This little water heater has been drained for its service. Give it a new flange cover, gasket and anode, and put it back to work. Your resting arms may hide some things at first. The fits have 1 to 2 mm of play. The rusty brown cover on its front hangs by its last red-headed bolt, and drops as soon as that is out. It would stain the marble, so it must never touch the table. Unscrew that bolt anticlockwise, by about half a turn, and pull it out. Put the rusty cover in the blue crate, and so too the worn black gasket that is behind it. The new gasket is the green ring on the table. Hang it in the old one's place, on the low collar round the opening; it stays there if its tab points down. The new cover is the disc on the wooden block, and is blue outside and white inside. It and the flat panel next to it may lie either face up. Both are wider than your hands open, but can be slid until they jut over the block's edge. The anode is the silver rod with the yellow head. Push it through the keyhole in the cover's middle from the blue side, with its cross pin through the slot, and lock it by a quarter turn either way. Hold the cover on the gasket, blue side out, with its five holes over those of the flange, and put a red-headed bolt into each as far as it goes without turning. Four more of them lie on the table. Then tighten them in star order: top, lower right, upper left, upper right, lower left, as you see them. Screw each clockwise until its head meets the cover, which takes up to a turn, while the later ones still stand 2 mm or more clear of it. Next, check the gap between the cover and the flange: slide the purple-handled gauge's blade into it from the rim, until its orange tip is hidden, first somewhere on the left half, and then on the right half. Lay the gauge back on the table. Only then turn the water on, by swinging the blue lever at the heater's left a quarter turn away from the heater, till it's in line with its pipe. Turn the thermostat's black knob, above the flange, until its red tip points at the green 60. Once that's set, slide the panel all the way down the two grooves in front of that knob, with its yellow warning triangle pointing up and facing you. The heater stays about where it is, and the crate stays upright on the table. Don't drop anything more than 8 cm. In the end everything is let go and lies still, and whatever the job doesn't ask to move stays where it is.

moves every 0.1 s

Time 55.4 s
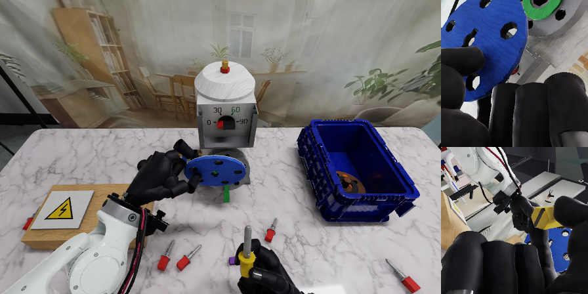C547 R513604278453412507565461435017e589588189 L491591318598515510492484598005e405590211

R484493509481490527490 L532483496510509530500
R485494510481491527490e481511508 L531483495509508530500
R487493511480493527490e481510505 L531484493509507531500
R488494512480494527490 L529484491510506531500
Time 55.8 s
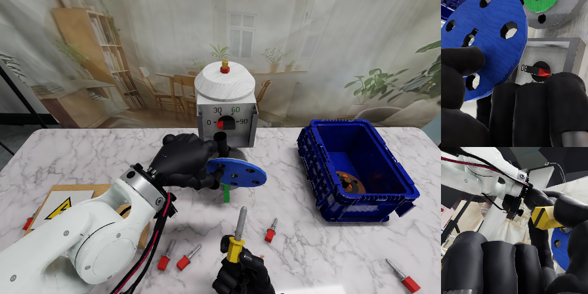C547 R508601283490406531585475454017e581593191 L503587316581558505513474596005e402585224

R489494512480495527490 L529486489510505530500
R493495515482496523490 L525490489510502530500
R496495516484497519490 L523491489511501529500
R501497513491499509490 L513495492508500521500
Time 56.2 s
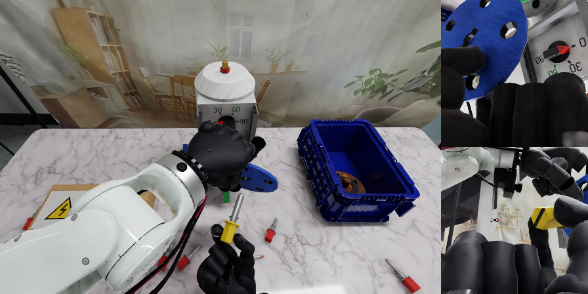C547 R505599290519420557593495463017e573595190 L512584313544589515529470591005e405580240

R503498509 L505499496504499513500
R503499506 L501502499502499506500
R501499503 L502499499e504503500
hold
